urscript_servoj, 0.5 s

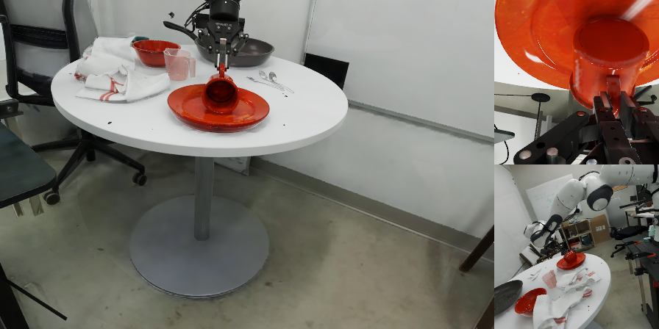R joints 16 77 -46 -53 13 95 124, 647 -200 122, -46 -45 -77, 70 -72 0, 13. Camera 27 -766 361, 69 50 -53, 64 -76 10
servoj([0.2846, 1.3389, -0.8052, -0.9293, 0.2352, 1.6553, 2.1605])
rq_move(218)

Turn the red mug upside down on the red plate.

servoj([0.3697, 1.0589, -0.8084, -1.3546, 0.3165, 1.9270, 2.0260])
rq_move(255)
